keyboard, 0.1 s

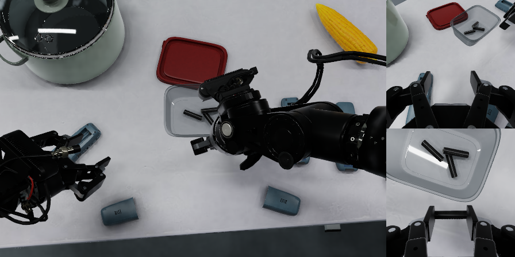R 53 804 235, -8 98 20, 94 0 33, 42. L -191 756 200, 46 70 54, 76 0 -65, 67. Camera 877, -1 95 31, 100 1 0

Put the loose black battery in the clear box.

R> a6 r1 w14 i1 x10
